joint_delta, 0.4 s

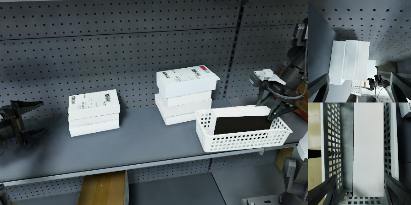R joints -25 97 71 -75 -23 -115, 256 -357 112, 0 43 -90, 100 -4 -2, 69. L joints 31 114 26 61 77 -67, 340 320 78, 67 -74 -10, 11 -4 99, 88. Camera -251 40 503, 83 -10 -56, -12 -99 0

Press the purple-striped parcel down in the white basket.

R498487506498502497501 L502494505494503510500
